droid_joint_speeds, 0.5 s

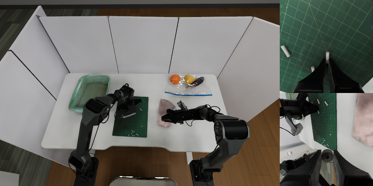R joints 1 96 -37 73 55 -47, 256 -119 120, 9 80 -60, -8 -59 -80, 21. L joints -27 129 -87 1 52 128, 364 98 15, -1 0 -100, -39 92 0, 4. Camera -131 -2 993, 54 3 -84, 3 -100 -2

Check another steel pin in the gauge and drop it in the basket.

[0.00, 0.00, 0.00, 0.00, 0.00, 0.00, 1.00, -0.01, -0.19, 0.07, -0.45, 0.07, -0.01, 1.00]
